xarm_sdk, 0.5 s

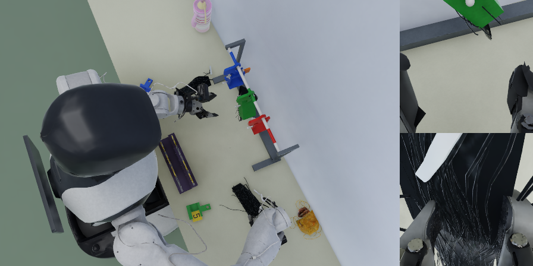R 411 -376 40, -2 1 -100, -100 -7 2, 42. L 423 127 211, 89 -28 -35, -30 -95 -1, 70. Camera 193 -221 1330, 11 23 -97, 92 -40 1
right.set_servo_cartesian([410.9, -375.8, 40.0, 178.6, 0.7, -86.0])
right.set_gripper_position(294)
left.set_servo_cartesian([423.2, 127.1, 210.8, -178.2, -69.3, -19.2])
left.set_gripper_position(493)

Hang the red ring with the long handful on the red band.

right.set_servo_cartesian([417.9, -376.3, 78.3, 179.7, 0.5, -86.0])
right.set_gripper_position(258)
left.set_servo_cartesian([448.8, 69.3, 242.5, -179.7, -70.0, -11.4])
left.set_gripper_position(495)
